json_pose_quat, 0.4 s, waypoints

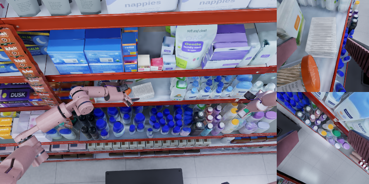R 382 -439 144, 27 1 -96, 64 -75 17, 81. L 508 37 66, 29 -69 -66, -95 -30 -10, 81. Camera 0 39 1188, 41 -1 -91, -4 -100 0
{"right": {"position": [0.382, -0.439, 0.144], "rotation": [0.044, 0.927, 0.349, 0.130], "gripper": 0.081}, "left": {"position": [0.508, 0.037, 0.066], "rotation": [0.206, 0.724, -0.553, 0.358], "gripper": 0.081}}

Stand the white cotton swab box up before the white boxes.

{"left": {"position": [0.517, 0.015, 0.031], "rotation": [0.208, 0.726, -0.551, 0.356]}}
